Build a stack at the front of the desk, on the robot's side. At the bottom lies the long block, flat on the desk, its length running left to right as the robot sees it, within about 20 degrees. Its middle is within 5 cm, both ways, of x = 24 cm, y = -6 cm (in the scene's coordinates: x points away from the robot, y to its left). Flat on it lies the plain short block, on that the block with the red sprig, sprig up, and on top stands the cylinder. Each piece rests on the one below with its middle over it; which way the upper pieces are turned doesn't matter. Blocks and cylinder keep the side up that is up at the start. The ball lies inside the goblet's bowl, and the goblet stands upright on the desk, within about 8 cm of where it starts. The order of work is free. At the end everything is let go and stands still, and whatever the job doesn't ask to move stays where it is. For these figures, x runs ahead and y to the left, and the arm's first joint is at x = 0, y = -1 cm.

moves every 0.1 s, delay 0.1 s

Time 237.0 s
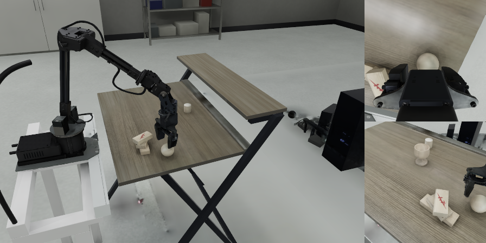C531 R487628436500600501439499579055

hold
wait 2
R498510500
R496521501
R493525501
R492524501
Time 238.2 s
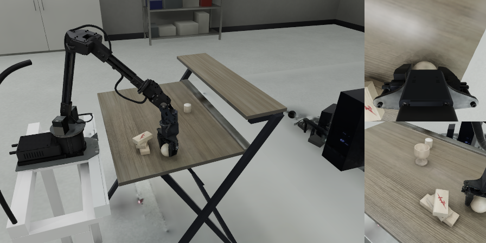C531 R488637435504600500439502579040

R497500501500500501490
R497500501500500501491
R497500501500499501491
R497500501
R497500501
R498500501
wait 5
R505490504500500498490
R510480507501499497490
R507472523500496497490
R504468537500493498490
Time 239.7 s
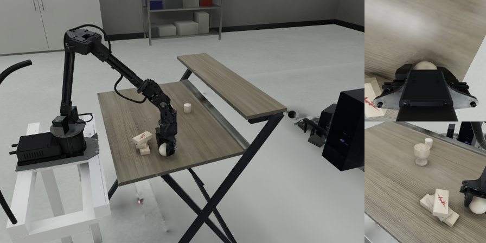C531 R486635437500600500440499580040

R505467556500483497490
R504469566500476497490
R502473571500473499490
R501476572500471499490
R500479571501472499490
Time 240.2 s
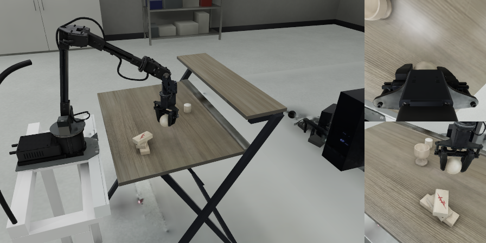C531 R486622466500600500416499554040

R499483570501473499490
R499490559501479499490
R497499549500485501490
R497505531500491501490
R499509518500494500490
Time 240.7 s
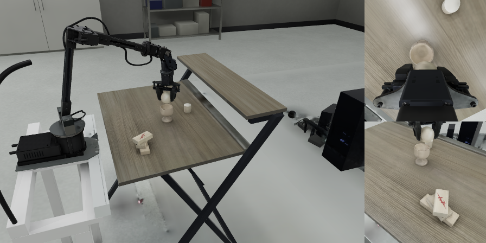C531 R485617490500600501403500526040

R500505508
R501501505
R502499505
R501499505
R501499505
R502499504
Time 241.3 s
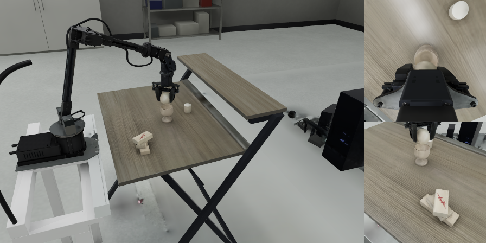C531 R484619490499600500403499525040

R502499503
R501499503
hold
hold
hold
